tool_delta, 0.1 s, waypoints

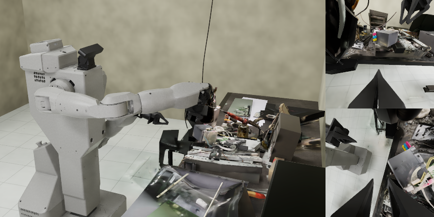R 156 720 1814, -19 85 49, 96 26 -8, 31. L 21 805 1973, 88 25 -41, -39 -12 -91, 0. Base. Camera 920, 0 34 94, 100 0 0

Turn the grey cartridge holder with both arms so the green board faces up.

R500500500501500501501 L499500500 B519498500
